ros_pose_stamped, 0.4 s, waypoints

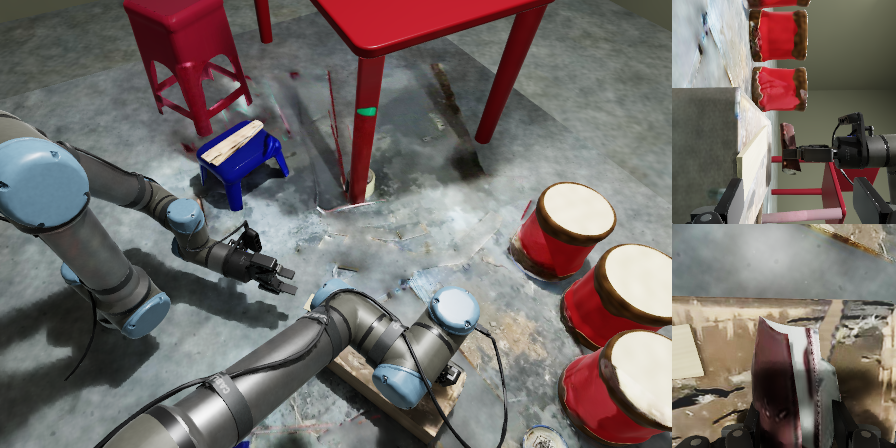R 544 -256 141, 0 0 -100, 42 -91 0, 51. L 402 59 148, 65 -76 0, 0 0 100, 76. Camera 260 -400 1034, 29 51 -81, 87 -49 0
right_pose: {position: {x: 0.5443, y: -0.2561, z: 0.1407}, orientation: {x: 0.976, y: 0.216, z: 0.002, w: 0.000}}
right_gripper: {position: 0.0508}
left_pose: {position: {x: 0.4015, y: 0.0587, z: 0.1482}, orientation: {x: 0.664, y: 0.246, z: 0.245, w: 0.662}}
left_gripper: {position: 0.0765}

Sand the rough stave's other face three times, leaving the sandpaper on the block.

right_pose: {position: {x: 0.5467, y: -0.2680, z: 0.1328}, orientation: {x: 0.978, y: 0.210, z: 0.003, w: 0.000}}
right_gripper: {position: 0.0113}
left_pose: {position: {x: 0.4034, y: 0.0600, z: 0.1546}, orientation: {x: 0.664, y: 0.245, z: 0.247, w: 0.661}}
left_gripper: {position: 0.0764}
